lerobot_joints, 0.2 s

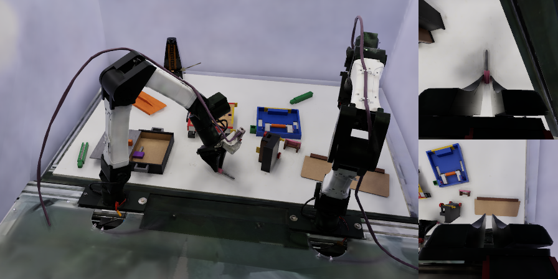R joints -11 64 72 -62 -2 -1, 248 -349 225, 57 -8 -82, -15 -99 -1, 14. L joints -48 100 57 -33 34 67, 171 16 21, -28 -51 -81, -87 49 -1, 13. Camera -714 -79 863, 77 11 -63, 14 -99 0
{"right_j1.pos": -10.6, "right_j2.pos": 64.1, "right_j3.pos": 71.6, "right_j4.pos": -62.2, "right_j5.pos": -1.7, "right_j6.pos": -1.3, "right_grip.pos": 16, "left_j1.pos": -48.0, "left_j2.pos": 100.3, "left_j3.pos": 57.2, "left_j4.pos": -32.9, "left_j5.pos": 34.0, "left_j6.pos": 67.0, "left_grip.pos": 14}

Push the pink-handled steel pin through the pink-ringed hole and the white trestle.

{"right_j1.pos": -10.6, "right_j2.pos": 64.1, "right_j3.pos": 71.6, "right_j4.pos": -62.2, "right_j5.pos": -1.7, "right_j6.pos": -1.3, "right_grip.pos": 42, "left_j1.pos": -47.9, "left_j2.pos": 100.1, "left_j3.pos": 56.9, "left_j4.pos": -33.0, "left_j5.pos": 33.6, "left_j6.pos": 66.9, "left_grip.pos": 29}
